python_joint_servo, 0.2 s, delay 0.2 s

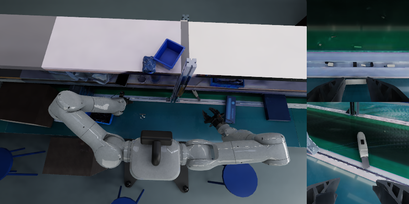R joints -106 25 32 -117 80 -48 0, 304 -369 85, 79 36 -50, 42 -91 0, 47. L joints 145 45 -102 -125 -137 -11 34, 373 246 33, 45 1 -89, 1 -100 -1, 26. Camera 15 9 1160, 30 1 -95, 5 -100 0
right.servo_j([-1.851, 0.429, 0.562, -2.040, 1.389, -0.835, -0.002])
right.gripper.move(0.047)
left.servo_j([2.525, 0.784, -1.773, -2.178, -2.398, -0.191, 0.594])
left.gripper.move(0.026)

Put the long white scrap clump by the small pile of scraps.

right.gripper.move(0.048)
left.servo_j([2.650, 0.879, -1.960, -2.394, -2.475, -0.377, 0.819])
left.gripper.move(0.000)
